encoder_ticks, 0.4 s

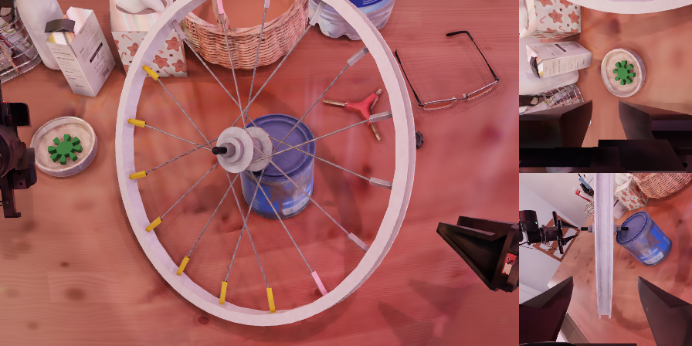R joints -10 56 31 -4 -63 21, 273 -191 229, 54 80 -26, 44 -54 -72, 60. L joints 1 95 71 -22 0 -89, 461 314 143, 65 1 -76, -76 -1 -65, 29. Camera -7 -15 844, 50 4 -87, -1 -100 -5
1930,2684,2403,2006,1328,2291,60,2061,3129,2851,1799,2049,1036,29

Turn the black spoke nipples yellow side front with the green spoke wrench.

done
